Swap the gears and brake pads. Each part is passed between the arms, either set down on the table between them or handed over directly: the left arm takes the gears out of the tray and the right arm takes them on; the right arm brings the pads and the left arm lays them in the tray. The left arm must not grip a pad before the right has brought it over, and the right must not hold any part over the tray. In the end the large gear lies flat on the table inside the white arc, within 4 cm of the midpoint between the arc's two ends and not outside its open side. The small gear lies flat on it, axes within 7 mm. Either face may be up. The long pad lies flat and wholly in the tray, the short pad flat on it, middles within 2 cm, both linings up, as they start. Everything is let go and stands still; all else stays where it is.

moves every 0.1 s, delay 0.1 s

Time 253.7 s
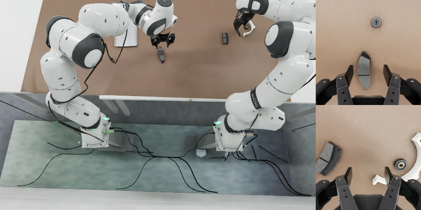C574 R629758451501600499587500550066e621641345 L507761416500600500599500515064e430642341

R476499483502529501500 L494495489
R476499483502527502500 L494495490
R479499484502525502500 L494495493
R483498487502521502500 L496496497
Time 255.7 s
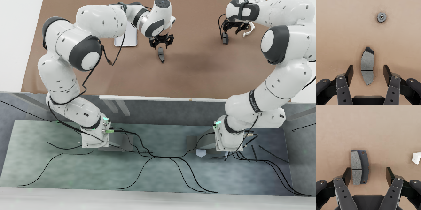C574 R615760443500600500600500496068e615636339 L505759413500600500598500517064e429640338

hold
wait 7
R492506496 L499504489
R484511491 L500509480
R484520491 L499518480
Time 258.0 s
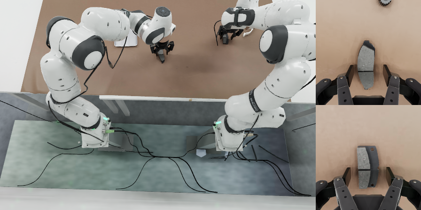C574 R610769439499600500600501496051e614637340 L506769408500600499599500517046e431641340

R501501504500500498460 L497499500501500500460
R501500503500499499461 L498498500501500500465
R501500502500499499461 L498498500501500500465
R501500501500499499461 L498498500501500500466
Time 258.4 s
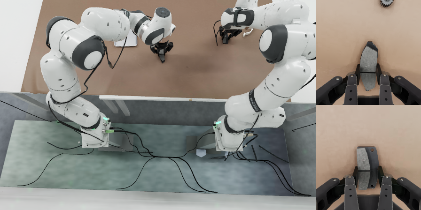C574 R610769440500600501600500496039e614638341 L506769408500600499598500517035e431641340

L498498500
L498498500
L498498500
L498498500
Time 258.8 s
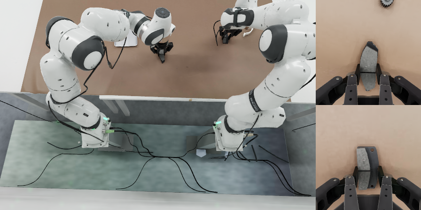C574 R610769440500600501600500497039e614638341 L506769408501600500598499517035e430641340

R500487500 L498485500
R500474499 L498473500
R487468495499499500490 L488467508
R474464488499498500490 L477465514
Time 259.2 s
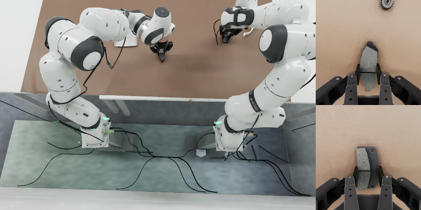C574 R610767441501600501600499497039e614637340 L505765409500600501598500518035e429640338

R462462482500497501490 L468467520
R466467480 L473476517497502499490
R463474477500498501490 L472485517496502499490
R462482473 L473492516496502498490
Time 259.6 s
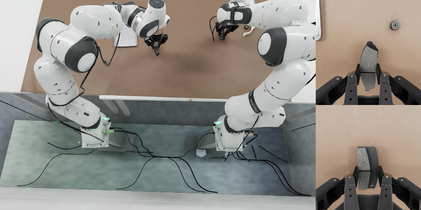C574 R600760441501600501600499501039e611636338 L495758416498600504598502519035e425638335

R457488470499498501490 L471496519496502497490
R464490472 L477497515496503497490
R463489472499498501490 L476496516496502496490
R463488473 L475496517496502496490
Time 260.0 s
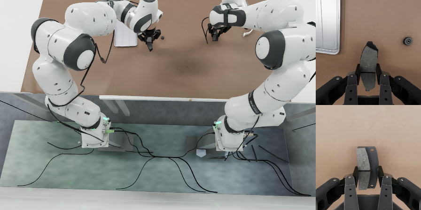C574 R588759437501600501600499503039e608635336 L484758423497600503598503519035e423637336

R459488472500498501490 L472496520496502496490
R466488473 L479495516496502496490
R466489473500498501490 L479495518496502496490
R465489473 L479495520496503496490
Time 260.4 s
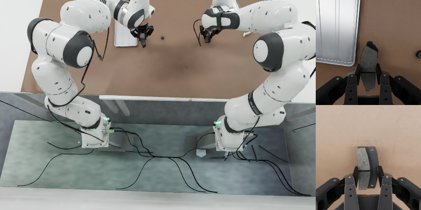C574 R576759433501600500600499506039e606634335 L474758430496600503598503519035e421637338

R461489472500498501490 L475494524496503495490
R468489475 L481495521496502495490
R467489475500498501490 L480496522496502495490
R466490475500498501490 L480498524496502496490
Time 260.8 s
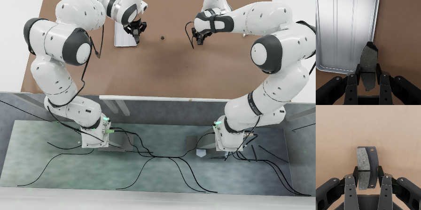C574 R565759430500600500600500508039e603634334 L465757435496600503598503519035e419637338

R462490474500498500490 L477499527496502496490
R469490476 L484500524496502495490
R468491477500498500490 L483506527496502495490
R467491479500497500490 L483512528496503495490
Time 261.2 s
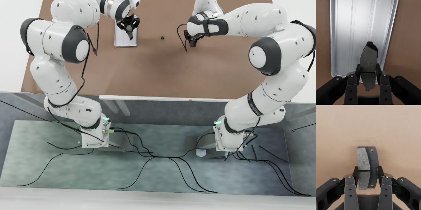C574 R552759425500600500599500511039e601634333 L453756442496600504598503519035e416638340

R463491479 L480517531496503495490
R469492482 L486516528496502495490
R467492484500498499490 L496522523496502495490
R466494485500497499490 L505527517497502494490
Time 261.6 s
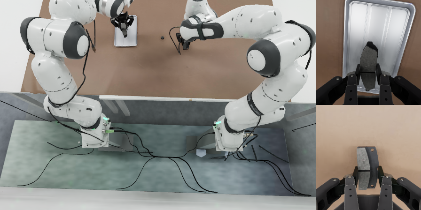C574 R541758420499600501599501513039e598634333 L444759447495600502598504519035e415640344

R462495484499497499490 L512527513497503494490
R458496483499496499490 L513524511498503494490
R456497484499496499490 L512516511498502495490
R456497484499497499490 L511509510498502495490
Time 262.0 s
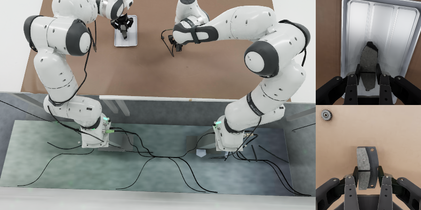C574 R530757417500600502599500516039e596635334 L445765448496600501598504519035e415642347

R456499484498497500490 L511504510498502495490
R456501484498497500490 L511502510499502495490
R457502485499496499490 L511503510498502495490
R466502488499497499490 L511503510498502495490
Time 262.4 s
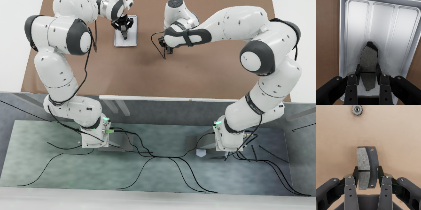C574 R515758412499600501598500519039e592638337 L445766448496600501598503519035e415643349

R472506490499497499490 L509504509498502496490
R479510492 L506504506498501497490
R484511494 L503503502
R487510495 L502501500
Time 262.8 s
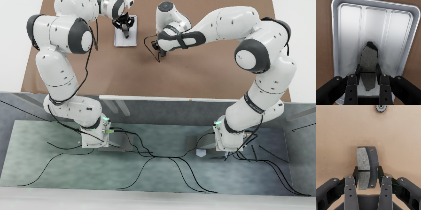C574 R507762409500600501598500521039e588641341 L447767451500600500598500517035e416644351

R491508497 L501499498
R495507499 L501497497
R497506500 L500497497
R498506500 L499498497
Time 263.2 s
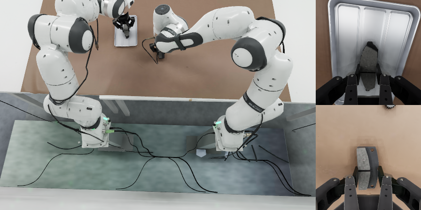C574 R505765409501600500598499521039e587643343 L448768451500600499599500517035e416645352

R498505500 L499498498
R498505500 L499498498
R498504500 L499498498
R499502500 L499498498
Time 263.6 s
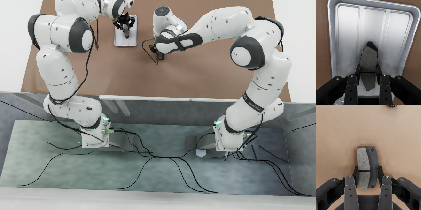C574 R505768408501600500598499521039e587644345 L448768451500600499599500517035e416645352

L499498498
R499498500 L499498498
R499498500 L499498498
R499498500 L499498498
L499498497
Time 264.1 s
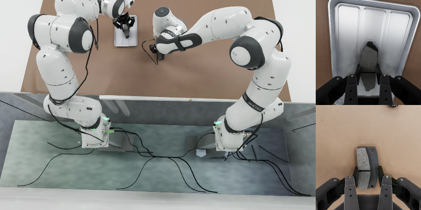C574 R505768409500600500598500521039e586644345 L448767451500600500599500517035e416645351

L499499497
R501498499 L499500497
R502498500 L499501498
R502498500
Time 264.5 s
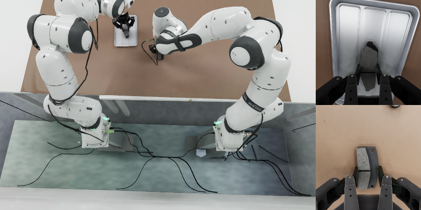C574 R504768409500600500598500522039e586644345 L447767450500600499599500517035e416644351

R502498499
R502498499
R502498499
R502498499
R502498499500499500515 L501501501
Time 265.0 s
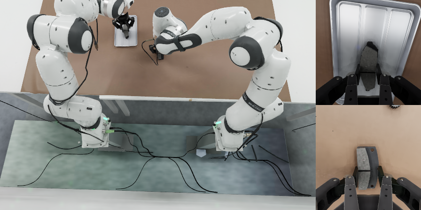C574 R504768409500600500598500521039e586644345 L447767450500600499599500517035e416644351

R502498499500499500515 L501503501
R502498499500499500515 L501503501
R502499499500499500511 L501503501
R502487499499498500500 L501502502501500500515
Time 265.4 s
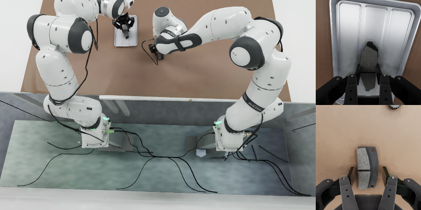C574 R504768409500600501598500522054e586643344 L447767450500600499599500517035e416644351

R502476498499496500500 L501502502501500500515
R503469508499491500500 L501499502501500500515
R503465516498487499500 L500497501500500500509
R502474529497485500500 L504485497500500500510
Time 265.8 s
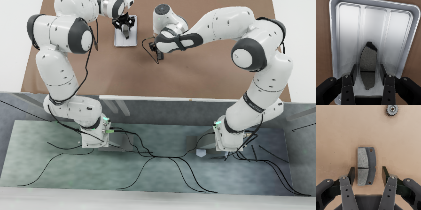C574 R505760412501600504596498529054e587642342 L447767451501600500599499517049e415644350

R500485538495483500500 L509474493500500500511
R499496544495483501500 L512465489499500501510
R496506548494482501500 L517469483498499501509
R494513549494483501500 L519478481498498501508
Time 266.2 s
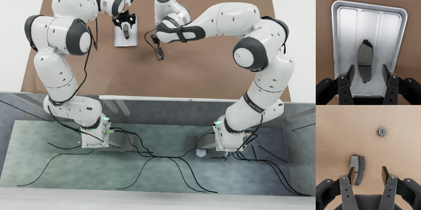C574 R508753422501600505589497546054e588643344 L450758450501600501599499516060e415642347

R494517547495484500500 L520489481498498501507
R494517541496487500500 L518498483498498501500
R494516534496489500500 L511502487498498501500
R495513528496491500500 L505504491498498501500
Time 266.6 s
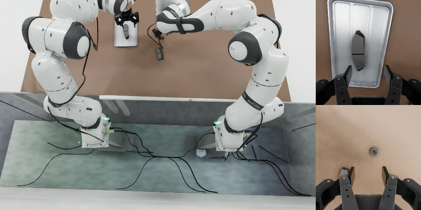C574 R508756434500600503581498559054e587649351 L456755446501600502599499516068e416640343

R496511524496493500500 L501503494498497501500
R497510521497494500500 L501503495498497501500
R498510519497495500500 L501502496498498501500
R498511517497495499500 L501502496
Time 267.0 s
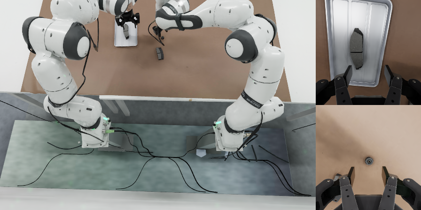C574 R507756439500600503577498564054e586652355 L456755445501600501599499517068e416639343

R499511514497496499500 L501502496
R498511514497496500500 L501501498
R498511514497496500500
R499511513496497500500
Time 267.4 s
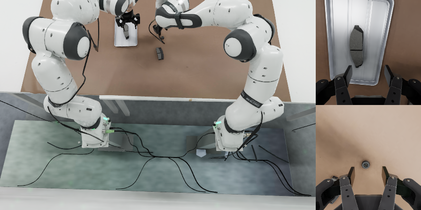C574 R507757441500600503575498567054e586654356 L456755444500600500598500518068e416639343

R499511510496498499500
R499511508497499500500
R499510507497500500500
R499510506
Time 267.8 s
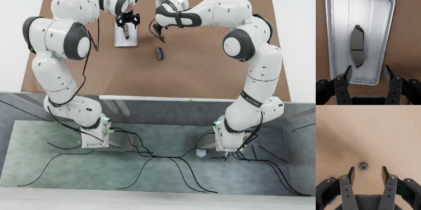C574 R508757443500600503574498568054e586655358 L456755444500600500598500518068e417639343

R499509506
R498509506
R497506504
R497503502
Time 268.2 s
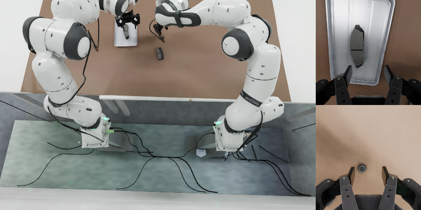C574 R508759444500600501574499568054e585657359 L456755444500600500598500518068e417639343

R498499500
R499497498
R500496498
R501498498
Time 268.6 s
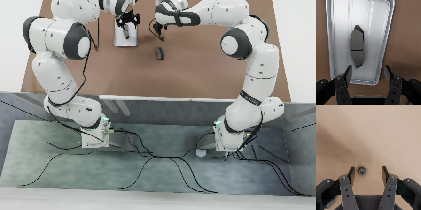C574 R507760445500600500574500568054e585659361 L456755444500600500598500518068e417639343

R502499498
R502499498
R502499498
R502499498
R502499498
R502499498
R503504490
R504508484
R504510480
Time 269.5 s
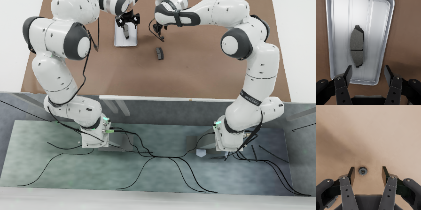C574 R507761443500600499573500568054e585658360 L456755444500600500598500518068e417639343

R503507485
R502508491
R501508496
R500510499
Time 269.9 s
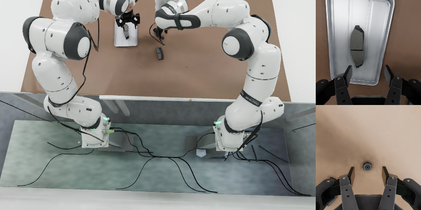C574 R508763439501600499572500569054e586657359 L456755444500600500598500518068e417639343

R500510501502502501500
R499511502502502501500
R498509503502503501500
R498510503502503501500
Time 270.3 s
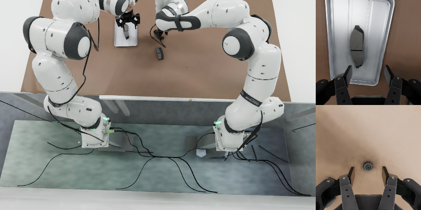C574 R508765438501600498572500570054e586657359 L456755444500600499598500518068e417640343

R497512504502503501500
R497511505502503502500
R497509505502503502500
R497508506502503502500
